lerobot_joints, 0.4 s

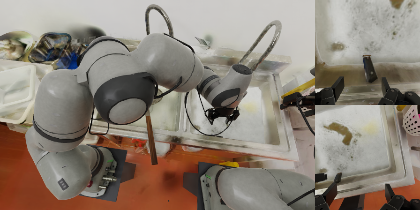R joints 6 -46 -37 -154 -27 116 0, 297 -501 482, 8 -2 -100, -21 -98 0, 85. L joints -40 38 -22 -101 -3 136 -57, 287 -291 273, -22 -14 -96, 3 -99 14, 68. Camera 6 0 1023, 40 6 -91, 14 -99 0
{"right_j1.pos": 5.6, "right_j2.pos": -46.4, "right_j3.pos": -37.0, "right_j4.pos": -154.0, "right_j5.pos": -27.2, "right_j6.pos": 115.9, "right_j7.pos": 0.1, "right_grip.pos": 97, "left_j1.pos": -39.9, "left_j2.pos": 37.9, "left_j3.pos": -22.1, "left_j4.pos": -101.5, "left_j5.pos": -3.0, "left_j6.pos": 136.3, "left_j7.pos": -57.3, "left_grip.pos": 78}

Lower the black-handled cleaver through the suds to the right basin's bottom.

{"right_j1.pos": 5.6, "right_j2.pos": -46.4, "right_j3.pos": -37.0, "right_j4.pos": -154.0, "right_j5.pos": -27.2, "right_j6.pos": 115.9, "right_j7.pos": 0.1, "right_grip.pos": 96, "left_j1.pos": -40.2, "left_j2.pos": 37.7, "left_j3.pos": -21.6, "left_j4.pos": -101.7, "left_j5.pos": -2.5, "left_j6.pos": 136.8, "left_j7.pos": -57.7, "left_grip.pos": 78}
